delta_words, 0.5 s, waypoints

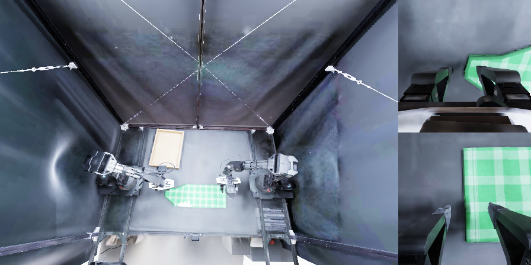R 213 1189 147, -3 81 -59, -100 -2 2, 42. L -202 1189 166, 0 100 -2, 100 0 3, 37. Camera 1245, 2 90 44, 100 -3 0

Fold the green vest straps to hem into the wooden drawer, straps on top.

R right 5 down 20 away 3 tipright 1 open 1 L down 21 near 10 cw 2 open 1
